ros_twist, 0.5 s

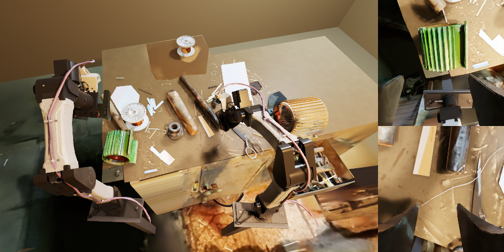R 379 -164 269, 45 39 -80, 64 -77 -1, 52. L 275 358 455, 45 0 -89, 1 -100 1, 87. Camera -149 -11 1064, 54 2 -84, 4 -100 0

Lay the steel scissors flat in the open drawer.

right_twist: {linear: {x: -0.009, y: -0.125, z: -0.043}, angular: {x: -0.06, y: 0.08, z: -0.18}}
right_gripper: {position: 0.051}
left_twist: {linear: {x: 0.000, y: 0.000, z: 0.000}, angular: {x: 0.00, y: 0.00, z: 0.00}}
left_gripper: {position: 0.087}
